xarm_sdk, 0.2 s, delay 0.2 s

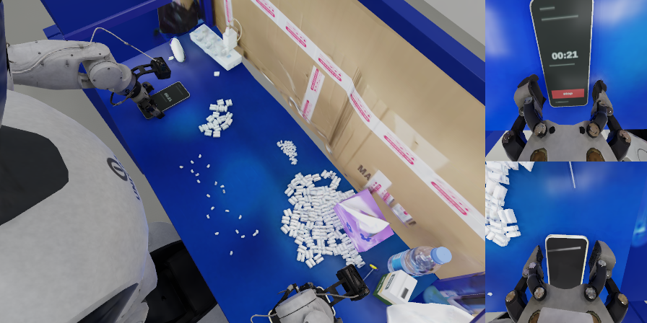R 341 -303 7, 37 -4 -93, -10 -99 0, 93. L 272 453 7, 36 -1 -93, -2 -100 0, 93. Camera 171 -218 855, 24 36 -90, 83 -55 0
right.set_servo_cartesian([341.3, -303.3, 6.9, 180.0, -21.6, -6.0])
right.set_gripper_position(656)
left.set_servo_cartesian([272.0, 452.6, 6.8, -180.0, -21.3, -1.4])
left.set_gripper_position(657)

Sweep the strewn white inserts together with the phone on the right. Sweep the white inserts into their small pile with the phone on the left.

right.set_servo_cartesian([341.1, -303.4, 5.9, 179.9, -21.6, -5.9])
right.set_gripper_position(262)
left.set_servo_cartesian([271.1, 451.2, 5.7, -180.2, -21.3, -1.5])
left.set_gripper_position(276)
